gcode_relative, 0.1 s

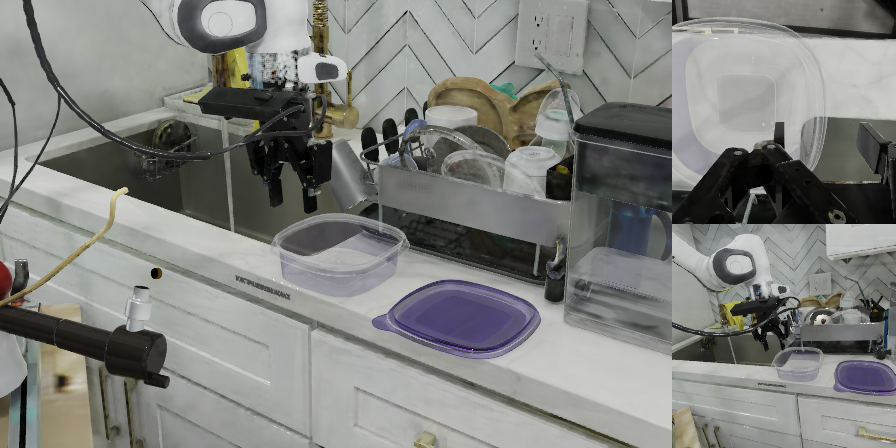R 447 -27 85, 6 -8 -100, -58 81 -10, 59. Camera 164 -1197 557, 26 88 -39, 96 -28 0

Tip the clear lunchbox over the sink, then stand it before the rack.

G91 G1 X-3.6 Y-2.3 Z15.0 A0.0 B0.0 C-0.2 S83.7
